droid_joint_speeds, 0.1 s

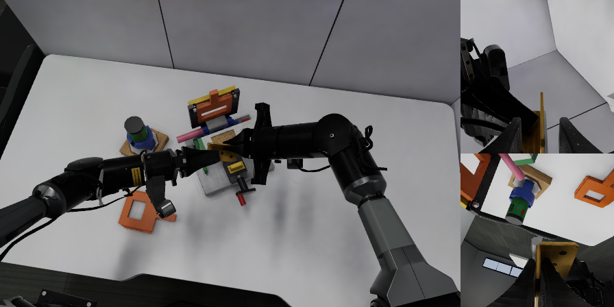R joints 24 107 -90 51 59 78, 369 -4 254, 10 76 -64, -96 -10 -27, 3. L joints -19 94 -46 67 -51 69, 341 33 242, 42 -88 -22, 23 34 -91, 28. Camera 101 -46 870, 38 6 -92, 16 -99 0

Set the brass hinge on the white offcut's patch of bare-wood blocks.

[0.00, 0.00, 0.00, 0.00, 0.00, 0.00, 1.00, 0.01, 0.01, -0.02, 0.02, 0.00, -0.02, 0.73]
